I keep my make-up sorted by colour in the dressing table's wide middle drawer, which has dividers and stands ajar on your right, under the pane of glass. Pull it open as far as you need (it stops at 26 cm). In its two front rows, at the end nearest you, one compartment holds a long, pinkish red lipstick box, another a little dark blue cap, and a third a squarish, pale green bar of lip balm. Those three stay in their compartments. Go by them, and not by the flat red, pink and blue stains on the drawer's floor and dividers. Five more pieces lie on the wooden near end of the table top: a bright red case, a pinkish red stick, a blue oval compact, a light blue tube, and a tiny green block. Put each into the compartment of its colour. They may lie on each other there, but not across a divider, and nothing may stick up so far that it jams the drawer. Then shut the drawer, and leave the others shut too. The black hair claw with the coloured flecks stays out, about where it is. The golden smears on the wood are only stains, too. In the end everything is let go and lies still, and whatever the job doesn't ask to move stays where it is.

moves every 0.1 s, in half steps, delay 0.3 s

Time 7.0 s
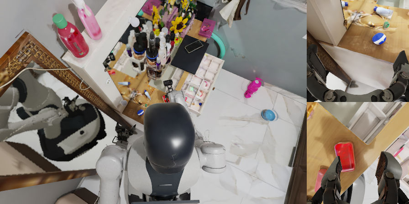C573 R528817366488589544597501525065e562775267 L446808303512525596599501488121e439744180

R433502510500482500500
R419502510500480500500
R443500508500488500500
R443500508500486500500e487484527
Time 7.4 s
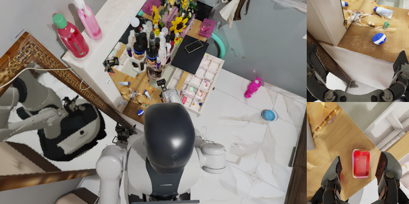C573 R518818367484589542594501534065e558773271 L446808303512525596599501488121e439744180

R433502510500482500500e484478535
R429502511500480500500
R446500508500486500500
R453500507500490500500
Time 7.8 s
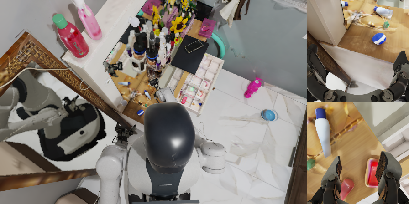C573 R504819369479590539589501545065e554770277 L446808303512525596599501488121e439744180

R455500505500490500500
R458500503499490501500
R466498503499490501500e497482523
R472498503500492500500e501484521
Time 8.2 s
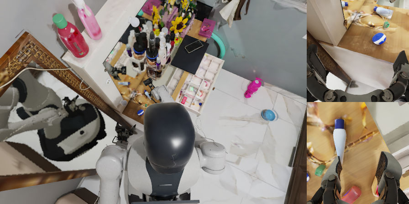C573 R493820371476590537585501553065e550766282 L446808303512525596599501488121e439744180

R484500507
R487502504501496499500
R483500500
R482498501500496500500
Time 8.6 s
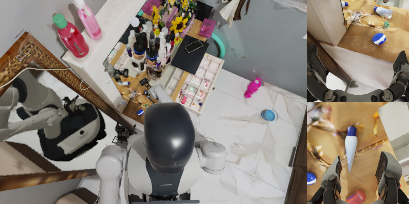C573 R487820371473590535582502558065e548762285 L446808303512525596599501488121e439744180

R482498501e501488516
R483498500500496500500e504488516
R496498504
hold
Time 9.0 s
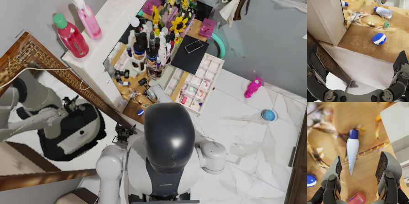C573 R484821372473590535581501559065e547761287 L446808303512525596599501488121e439744180

hold
hold
hold
R497522503500502503500
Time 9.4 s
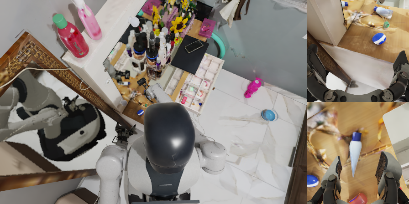C573 R483820372473590534580501560065e547759289 L446808303512525596599501488121e439744180

R494546506500504503500
R494554503
R491546506
R491532506
R493526504
R494512503500500500460
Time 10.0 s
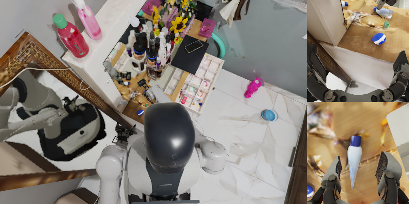C573 R483827373473590535581501559065e545758289 L446808303512525596599501488121e439744180

R497502500499500499460
R497498500500500500460
R497498500500500500460
R499498499500500500460
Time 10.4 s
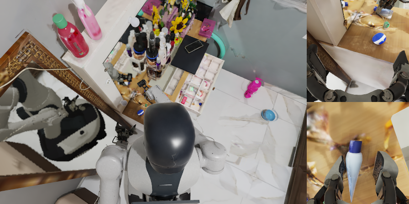C573 R482833374473590535581501559049e542755291 L446808303512525596599501488121e439744180

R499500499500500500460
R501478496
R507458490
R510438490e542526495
